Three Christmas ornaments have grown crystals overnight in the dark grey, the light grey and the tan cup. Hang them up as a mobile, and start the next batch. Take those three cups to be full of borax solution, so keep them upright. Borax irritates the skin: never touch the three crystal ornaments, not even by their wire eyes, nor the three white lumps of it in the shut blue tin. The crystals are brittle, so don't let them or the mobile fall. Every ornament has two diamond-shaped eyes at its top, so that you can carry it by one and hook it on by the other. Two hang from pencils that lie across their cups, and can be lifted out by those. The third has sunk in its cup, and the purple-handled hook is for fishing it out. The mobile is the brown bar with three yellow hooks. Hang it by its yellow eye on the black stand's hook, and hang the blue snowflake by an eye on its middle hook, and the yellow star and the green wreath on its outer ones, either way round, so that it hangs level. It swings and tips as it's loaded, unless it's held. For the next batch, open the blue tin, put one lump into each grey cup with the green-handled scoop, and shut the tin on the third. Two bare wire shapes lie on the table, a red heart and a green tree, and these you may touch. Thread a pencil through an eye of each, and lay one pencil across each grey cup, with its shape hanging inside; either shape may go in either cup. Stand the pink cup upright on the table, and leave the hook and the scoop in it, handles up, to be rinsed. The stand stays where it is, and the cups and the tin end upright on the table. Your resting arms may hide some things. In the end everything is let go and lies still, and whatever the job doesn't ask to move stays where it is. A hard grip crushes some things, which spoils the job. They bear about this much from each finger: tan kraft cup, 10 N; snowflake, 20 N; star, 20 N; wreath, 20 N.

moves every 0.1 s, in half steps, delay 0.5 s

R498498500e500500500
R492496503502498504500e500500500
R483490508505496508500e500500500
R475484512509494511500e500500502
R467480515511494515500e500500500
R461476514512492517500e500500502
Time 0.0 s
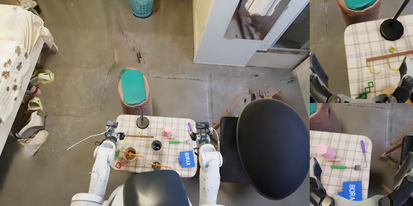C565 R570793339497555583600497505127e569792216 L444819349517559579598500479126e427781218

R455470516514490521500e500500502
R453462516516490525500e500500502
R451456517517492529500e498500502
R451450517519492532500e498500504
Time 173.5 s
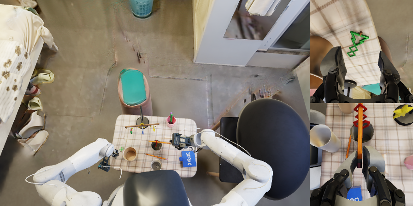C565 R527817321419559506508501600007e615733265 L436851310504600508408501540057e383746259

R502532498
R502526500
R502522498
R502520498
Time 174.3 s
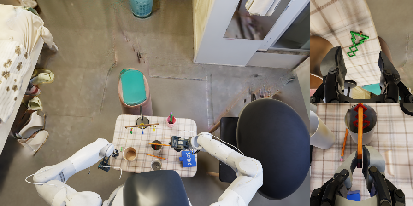C565 R526832321420560506508501600007e610740268 L436851310504600508408500540057e383746259

R502514498
R502510498500500500520
R502504498500500500519
R502504500500500498515
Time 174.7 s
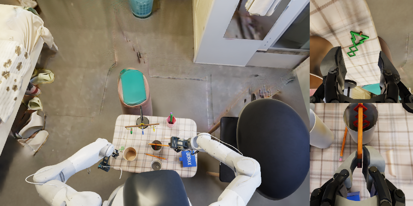C565 R526835321420560506508501600007e609741269 L436851310504600508408500540057e383746259

hold
hold
hold
hold
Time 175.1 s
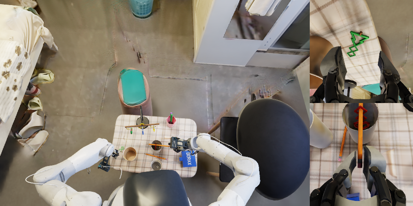C565 R526836321420560506509502600017e608742269 L436851310504600508408500540057e383746259

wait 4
R508494499
R518486498
R533480487
R542476478498500496500
R536490456495504488500
R523502442497506484500
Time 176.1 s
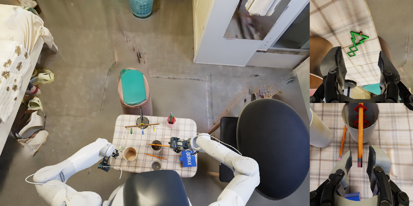C565 R526837321420560506509501600025e609742269 L436851310504600508408500540057e383746259

R496524436494508480500
R479540448494510478500
R472536454494506482500
R473536468495504486500
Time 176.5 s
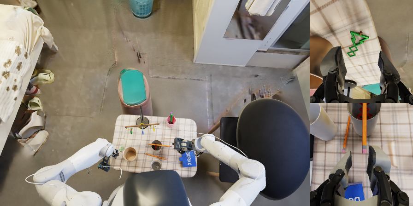C565 R533834318423563506510502600025e613739265 L436851310504600508408500540057e383746259

R476534482497504490500
R479532486497504490500
R483526488497504492500
R485520491497502494500
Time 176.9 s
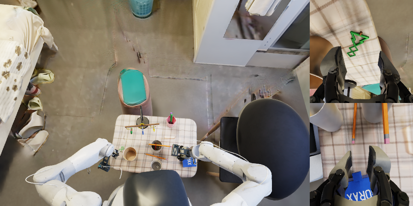C565 R534840308434574509517503598025e617737261 L436851310504600508408500540057e383746259

R491514493
R494512497500502496500
R494514499500504496500
R492514497498502496500
